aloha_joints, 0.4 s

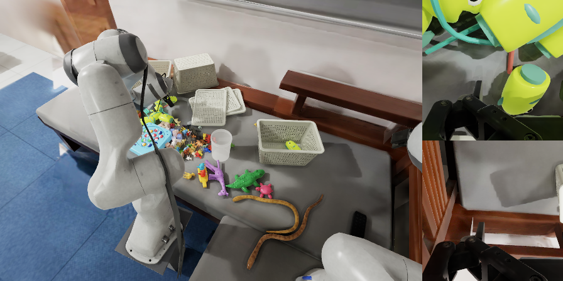R joints -5 -62 -6 -161 -4 126 -9, 347 -361 374, 46 -1 -89, -1 100 -1, 88. L joints 49 38 -22 -117 -16 172 82, 606 617 23, 43 -1 -90, 50 84 23, 88. Camera -200 5 859, 58 25 -77, 39 -92 0
[0.861, 0.655, -0.385, -2.034, -0.287, 3.007, 1.440, 1.00, -0.085, -1.088, -0.111, -2.811, -0.063, 2.206, -0.158, 1.00]

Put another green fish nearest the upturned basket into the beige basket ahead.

[0.837, 0.659, -0.369, -2.042, -0.270, 3.029, 1.425, 1.00, -0.085, -1.088, -0.111, -2.811, -0.063, 2.206, -0.158, 1.00]
